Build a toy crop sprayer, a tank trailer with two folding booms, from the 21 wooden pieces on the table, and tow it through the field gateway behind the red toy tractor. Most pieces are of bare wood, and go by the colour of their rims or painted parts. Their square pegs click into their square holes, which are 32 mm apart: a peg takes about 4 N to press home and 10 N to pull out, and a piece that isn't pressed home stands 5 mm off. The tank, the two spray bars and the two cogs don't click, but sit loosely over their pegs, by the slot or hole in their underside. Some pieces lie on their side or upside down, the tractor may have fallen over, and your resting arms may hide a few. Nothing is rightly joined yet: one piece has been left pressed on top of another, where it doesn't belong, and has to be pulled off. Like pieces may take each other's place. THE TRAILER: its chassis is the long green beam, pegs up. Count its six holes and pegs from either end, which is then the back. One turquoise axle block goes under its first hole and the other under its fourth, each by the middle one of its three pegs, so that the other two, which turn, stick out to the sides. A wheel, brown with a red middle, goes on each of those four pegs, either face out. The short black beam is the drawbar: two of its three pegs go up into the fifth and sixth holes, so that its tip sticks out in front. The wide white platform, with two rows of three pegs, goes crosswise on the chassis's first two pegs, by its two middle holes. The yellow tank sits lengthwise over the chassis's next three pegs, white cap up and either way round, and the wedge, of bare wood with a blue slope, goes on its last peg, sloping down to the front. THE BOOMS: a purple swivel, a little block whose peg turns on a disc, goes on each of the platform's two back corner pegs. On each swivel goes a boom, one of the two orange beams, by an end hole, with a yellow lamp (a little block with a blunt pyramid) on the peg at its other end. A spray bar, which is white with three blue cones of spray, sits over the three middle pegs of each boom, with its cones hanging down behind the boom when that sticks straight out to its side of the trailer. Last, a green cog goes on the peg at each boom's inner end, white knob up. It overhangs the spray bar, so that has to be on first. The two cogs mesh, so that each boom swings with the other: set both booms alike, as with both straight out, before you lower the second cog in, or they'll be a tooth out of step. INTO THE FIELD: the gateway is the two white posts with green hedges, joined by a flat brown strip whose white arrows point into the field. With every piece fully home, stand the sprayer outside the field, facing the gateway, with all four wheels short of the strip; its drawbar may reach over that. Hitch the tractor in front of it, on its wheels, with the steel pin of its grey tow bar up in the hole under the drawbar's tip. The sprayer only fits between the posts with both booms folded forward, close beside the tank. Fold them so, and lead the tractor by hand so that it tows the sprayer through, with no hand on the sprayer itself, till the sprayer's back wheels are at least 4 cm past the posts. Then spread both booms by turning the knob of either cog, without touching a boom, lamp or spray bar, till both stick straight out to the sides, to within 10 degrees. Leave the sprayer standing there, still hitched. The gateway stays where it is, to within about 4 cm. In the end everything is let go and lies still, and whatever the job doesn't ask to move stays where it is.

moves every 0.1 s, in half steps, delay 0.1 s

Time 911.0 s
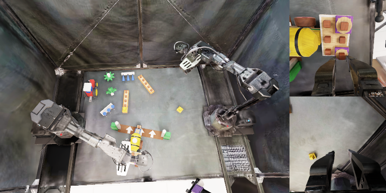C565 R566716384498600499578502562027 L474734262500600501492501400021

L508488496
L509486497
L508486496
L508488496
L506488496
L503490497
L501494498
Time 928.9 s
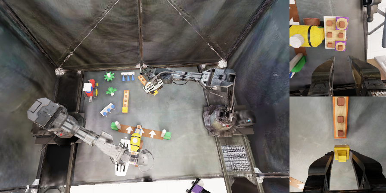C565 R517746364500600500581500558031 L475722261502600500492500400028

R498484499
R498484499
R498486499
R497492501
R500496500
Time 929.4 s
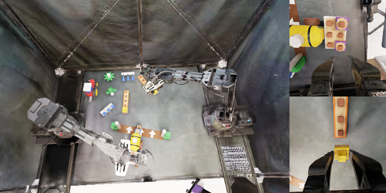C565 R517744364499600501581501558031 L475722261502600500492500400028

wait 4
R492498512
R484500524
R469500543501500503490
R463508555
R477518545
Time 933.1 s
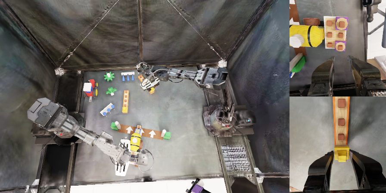C565 R512750372497600501581502558031 L475722261502600500492500400028

R498504499
R496502499
R499504497
R497504501
R498504499
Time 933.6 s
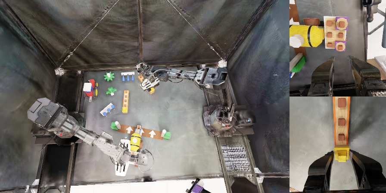C565 R512750372497600501581501558031 L475722261502600500492500400028

hold
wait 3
R503506499
R502508501
R504512499
R505518497499500497490
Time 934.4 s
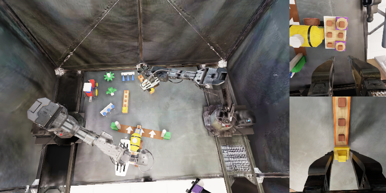C565 R512751372497600501581502558031 L475722261502600500492500400028

R509522499497500495490
R509524497497500495490
R509522497497500495490
R508520496
R508522496
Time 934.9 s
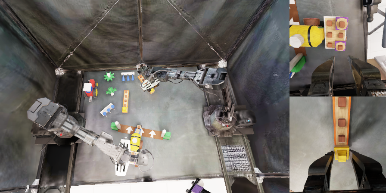C565 R512752372497600501581502558031 L475722261502600500492500400028

R508520496
R508520496
R502508501499500497490
R497498503500500500490
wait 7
R500502500500500500517
R500502500500500500517
R500502500500500500515
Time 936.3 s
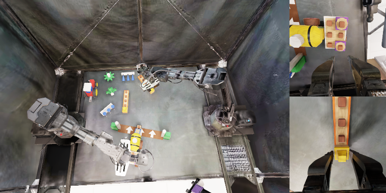C565 R512753372498600501581501558038 L475722261502600500492500400028

R497492501
R500492500
R498492499
R500494500
R500488500
R498482499
R499486502
R497486501
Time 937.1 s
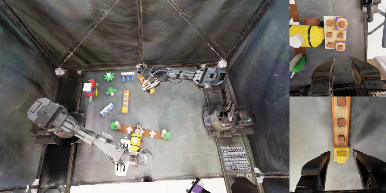C565 R513753372499600501581501558047 L475722261502600500492500400028

R496488501
R495488503
R495488503
R495488503
R496490501
R498496499
hold
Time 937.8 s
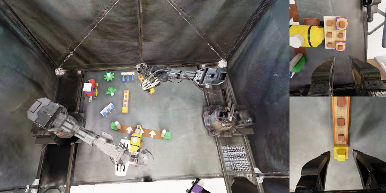C565 R512752372498600501581501558047 L475722261502600500492500400028

hold
hold
R500486500 L502502520502494501529
R501474498 L503504537501486503529
R504450501 L501508580503468505517
R510434503 L499510620503450505500
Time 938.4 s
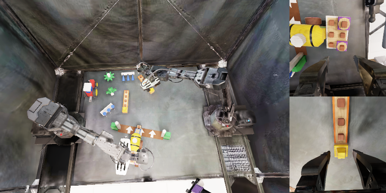C565 R512748372498600501581501558047 L475722264501600501496501400055

R543428522 L494512647503438505500
R575428541 L491514659503432505500
R606438549499500497500 L489516663503428505500
R619448547 L487518662502428507500
R623454536497498495500 L486518661503426505500
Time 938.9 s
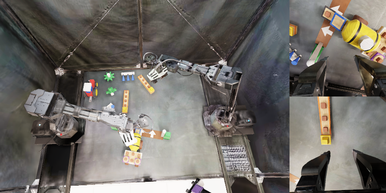C565 R524732379496600502580502560047 L475725295497600501543503410056

R626458526497498495500 L484518661501424504500
R630464515496498494500 L486518661501424503500
R630466507495498496500 L486518659502426501500
R622474500495498496500 L485522657502428501500
R614482493495498496500 L489522658502430501500
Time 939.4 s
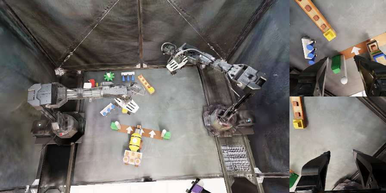C565 R551719386497600503578501562047 L473727330496600500585504447056

R586494488493500496500 L490522661503430499500
R563502487493500496500 L492522661503432497500
R533512488493500496500 L489544639503442497500
R516516490495500496500 L488564616503454497500
R507520492493500496500 L490568568503474499500
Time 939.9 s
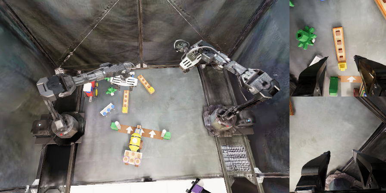C565 R566714385497600502578501563047 L471733363498600500600502493056

R504520495495500496500 L496562530500488500500
R504520495495500496500 L498542506
R502520494493500496500 L492528499
R503518499495500496500 L492516498
R501514498 L492514499
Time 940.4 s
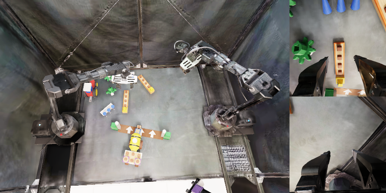C565 R566715384498600501578501563047 L471741370500600502600500500056

R501508498 L492514499
R500504500 L490514497
L492512498
L496506501
L497504501
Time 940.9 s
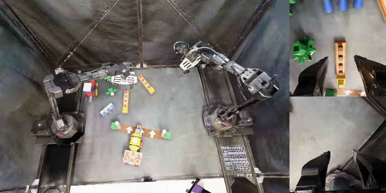C565 R566716384499600500578501563047 L470742369498600501600502501056

hold
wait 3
L500514500
L501526503
L501550503
L499568502501502498500
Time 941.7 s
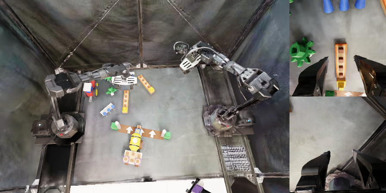C565 R566716384499600500578501563047 L470746369498600500600502501056

L499562502
L502548501
L500526500
L501512498
hold
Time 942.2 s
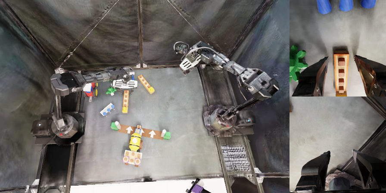C565 R566716384499600500578501563047 L470756370499600501600501502056

hold
hold
hold
L501500498500502500460
L501498498500502500460
L500498500500502500460
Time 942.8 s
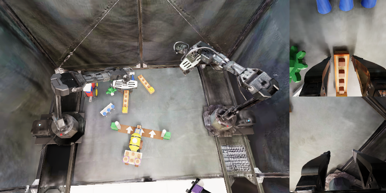C565 R566716384499600500578501563047 L470756369499600501600501501037

L501500498499500502470
L500498500500500500470
L502500501500500500470
hold
hold
hold
hold
hold
hold
L504498501
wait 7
L500484500
L502468501
L502436501
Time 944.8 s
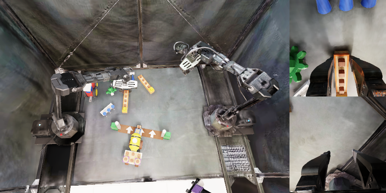C565 R566716384499600500578501563047 L470756369498600500600502501031

L504404501
L508366501
L506342500
L524346466504518495490
L541360433501532496490
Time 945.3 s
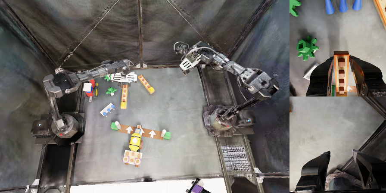C565 R566716384499600500578501563047 L470735370497600500600503500031

L560392393501552496490
L566416368501562496490
L562430354502566494490
L553432351501566496490
L540432351499566496490
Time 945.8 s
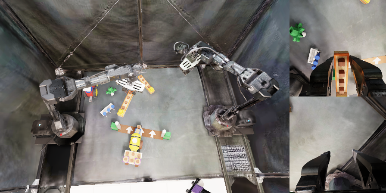C565 R566716384499600500578501563047 L482717346498600501592502462031

L530432350499566496490
L518450346499568496490
L514464341500568494490
L504494339499568496490
L499512342499566496490
